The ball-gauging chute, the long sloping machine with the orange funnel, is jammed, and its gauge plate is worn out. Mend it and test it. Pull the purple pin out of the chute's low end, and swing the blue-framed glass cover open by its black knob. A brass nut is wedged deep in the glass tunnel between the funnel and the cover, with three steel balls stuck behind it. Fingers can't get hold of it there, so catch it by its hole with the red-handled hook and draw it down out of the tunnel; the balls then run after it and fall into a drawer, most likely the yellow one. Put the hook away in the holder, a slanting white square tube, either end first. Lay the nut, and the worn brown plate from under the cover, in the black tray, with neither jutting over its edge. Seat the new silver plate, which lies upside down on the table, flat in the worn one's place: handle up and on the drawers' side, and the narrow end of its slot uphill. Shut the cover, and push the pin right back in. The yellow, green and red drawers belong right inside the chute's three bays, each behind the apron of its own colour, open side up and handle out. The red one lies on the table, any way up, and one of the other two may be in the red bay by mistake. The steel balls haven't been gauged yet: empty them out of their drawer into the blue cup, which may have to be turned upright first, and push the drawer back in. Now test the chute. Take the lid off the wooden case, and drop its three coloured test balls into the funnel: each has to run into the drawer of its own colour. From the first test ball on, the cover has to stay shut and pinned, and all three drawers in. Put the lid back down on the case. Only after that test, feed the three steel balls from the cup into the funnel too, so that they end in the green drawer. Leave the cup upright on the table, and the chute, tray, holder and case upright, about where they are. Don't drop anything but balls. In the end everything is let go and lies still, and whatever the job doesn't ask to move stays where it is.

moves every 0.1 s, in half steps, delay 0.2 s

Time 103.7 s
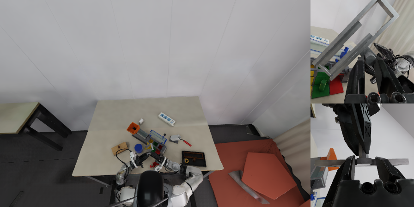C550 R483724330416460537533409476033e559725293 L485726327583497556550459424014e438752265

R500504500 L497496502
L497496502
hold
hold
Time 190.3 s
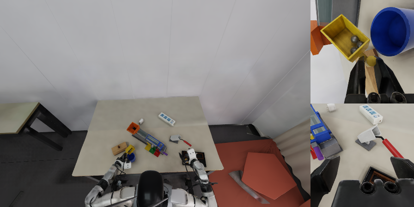C550 R549744340462544582591502541081e570726257 L436759337520548585487588454013e411712261

hold
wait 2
L498500501511500507490
L497500500521498514490
L498500501530498519490
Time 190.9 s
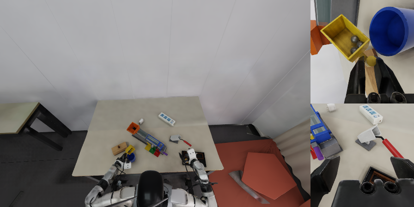C550 R549744340462544582591502541081e570726257 L436760337519548586486588454013e411713260

L500500500536500523490
L502502499534502524490
L502504496534502524490
L503502498533502522490
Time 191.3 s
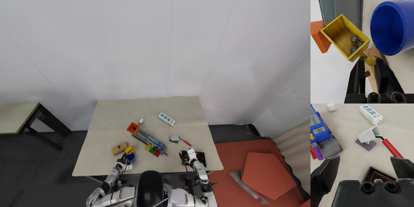C550 R549744340462544582591502541081e570726257 L436760338514532594476593472013e412718258

L502504496530500522490
L502504496527500522490
L503502495526500520490
L502500496528502519490
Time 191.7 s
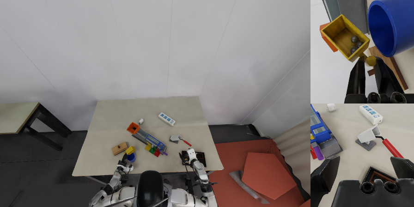C550 R549744340462544582591502541081e570726257 L436760338511515598465593489013e414724257

L502498496528502519490
L503498495526502520490
L505498493526502520490
L505500493521500517490
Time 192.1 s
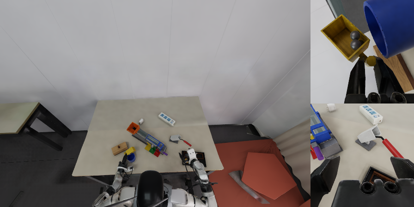C550 R549744340462544582591502541081e570726257 L436759338510499599455589505013e416729256

L503502495515500513490
L503504495508500507490
L503506495
L503506495
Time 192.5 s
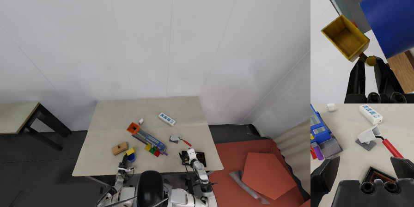C550 R549744340462544582591502541081e570726257 L436758338510488599448584515013e418733256

L503506495
L503506495
L503504498
hold
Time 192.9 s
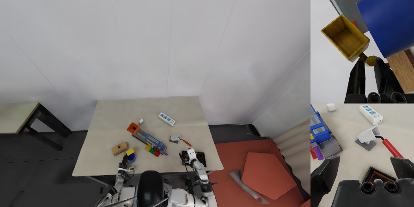C550 R549744340462544582591502541081e570726257 L436759338510489599448584515013e419733255

hold
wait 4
L504486499495502497490
L507474499491504492490
L512472503481506482490
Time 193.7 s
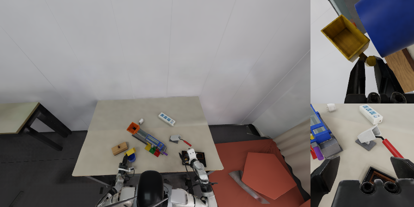C550 R549744340462544582591502541081e570726257 L436759338511490599448584514013e418732255

L516478508473506473490
L522486508467506468490
L525490509464504467490
L526492507464504467490
